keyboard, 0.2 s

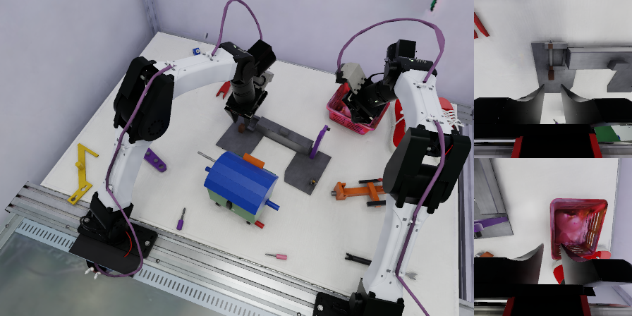R 347 702 587, -31 86 41, 58 -17 80, 38. L 20 738 590, 14 96 22, 85 -1 -53, 35. Camera 800, 1 85 53, 100 -1 0

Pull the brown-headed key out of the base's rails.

L> d1 f3 w1 x1
